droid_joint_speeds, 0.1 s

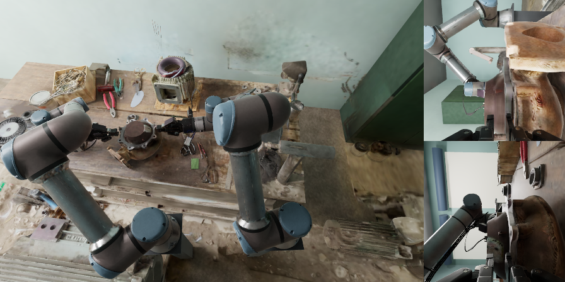R joints 105 -52 97 -42 11 88, 459 279 121, -8 100 -1, 0 -1 -100, 17. L joints 128 -38 71 -33 -143 90, 449 496 117, 3 -100 0, 0 0 -100, 17. Camera -160 26 1009, 52 0 -85, -3 -100 -2

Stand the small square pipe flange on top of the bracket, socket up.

[-0.01, -0.01, 0.01, 0.01, -0.01, 0.00, 0.81, 0.01, 0.01, -0.05, 0.03, 0.01, 0.00, 0.81]
